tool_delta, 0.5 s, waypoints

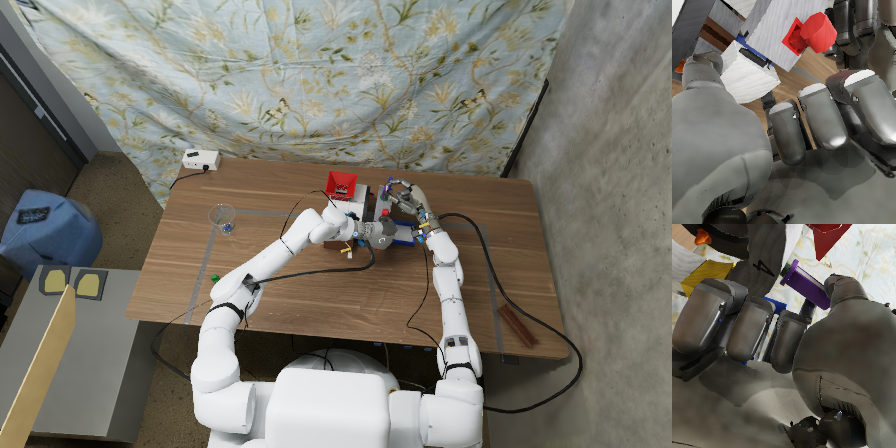R 177 1065 818, -97 0 25, -25 -7 -96, 15, tips -32 -159 231, -31 -184 232, -9 -152 134, 12 -153 130, 32 -157 124. L 159 1173 733, 14 53 83, 97 7 -21, 46, tips -57 142 228, -58 200 230, -23 155 127, -2 156 126, 18 164 119. Camera 1329, 1 84 54, 100 -1 0

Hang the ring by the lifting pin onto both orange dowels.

R502499499500500500485t500500500i500500500m500500500 L501502502501499499454t500500500m500500500
